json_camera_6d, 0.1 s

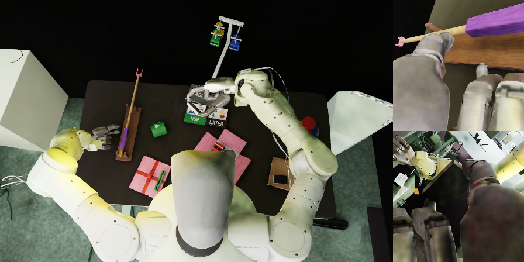R 4 -85 1067, -65 71 27, 63 71 -31, 56, tips -37 -64 203, -35 -129 203, -15 -76 100, 4 -80 92, 22 -87 79. L -359 -3 1335, 89 -30 35, -21 40 89, 48, tips -39 77 197, -37 134 197, -12 79 98, 5 80 91, 25 86 80. Camera 1310, -1 -34 -94
{"right": {"position": [0.004, -0.085, 1.067], "rotation": [0.412, 0.032, 0.911, 0.635, 0.707, -0.312], "gripper": 0.056, "thumb": [-0.037, -0.064, 0.203], "index": [-0.035, -0.129, 0.203], "middle": [-0.015, -0.076, 0.100], "ring": [0.004, -0.080, 0.092], "little": [0.022, -0.087, 0.079]}, "left": {"position": [-0.359, -0.003, 1.335], "rotation": [0.404, 0.865, -0.298, -0.211, 0.405, 0.890], "gripper": 0.048, "thumb": [-0.039, 0.077, 0.197], "index": [-0.037, 0.134, 0.197], "middle": [-0.012, 0.079, 0.098], "ring": [0.005, 0.080, 0.091], "little": [0.025, 0.086, 0.080]}}

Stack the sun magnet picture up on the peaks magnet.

{"right": {"position": [0.004, -0.085, 1.067], "rotation": [0.410, 0.033, 0.911, 0.636, 0.706, -0.312], "gripper": 0.013, "thumb": [-0.037, -0.064, 0.203], "index": [-0.035, -0.129, 0.203], "middle": [-0.015, -0.076, 0.100], "ring": [0.004, -0.080, 0.092], "little": [0.022, -0.087, 0.079]}, "left": {"position": [-0.342, -0.021, 1.288], "rotation": [0.294, 0.913, -0.283, -0.144, 0.335, 0.931], "gripper": 0.050, "thumb": [-0.038, 0.077, 0.197], "index": [-0.037, 0.134, 0.197], "middle": [-0.012, 0.079, 0.098], "ring": [0.005, 0.080, 0.091], "little": [0.025, 0.086, 0.080]}}
